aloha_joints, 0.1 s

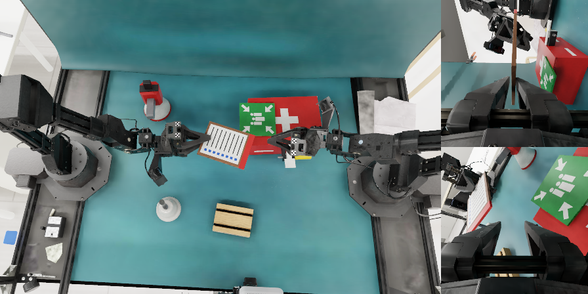R joints -14 -20 67 -4 -27 57, 73 -123 170, 18 92 -35, 52 -39 -76, 34. L joints 10 1 62 6 -64 88, 58 63 189, 10 -100 1, 1 -1 -100, 5. Camera -254 9 988, 34 2 -94, 5 -100 0
[0.179, 0.022, 1.087, 0.096, -1.119, 1.529, 0.07, -0.249, -0.343, 1.170, -0.073, -0.469, 1.002, 0.54]

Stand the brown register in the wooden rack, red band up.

[0.179, 0.022, 1.087, 0.096, -1.119, 1.529, 0.00, -0.230, -0.237, 1.249, -0.139, -0.838, 1.314, 0.54]
